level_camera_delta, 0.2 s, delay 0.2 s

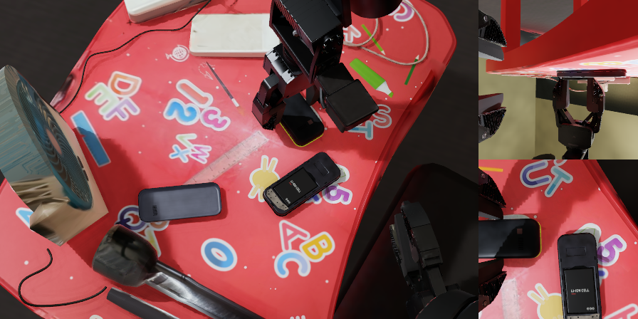R 79 973 493, 1 100 -1, -86 0 -52, 51. L 226 970 331, -23 1 97, 0 -100 1, 42. Camera 985, 0 92 39, 100 0 0

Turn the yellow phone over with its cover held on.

R545500502500500500495 L500500500500500500499
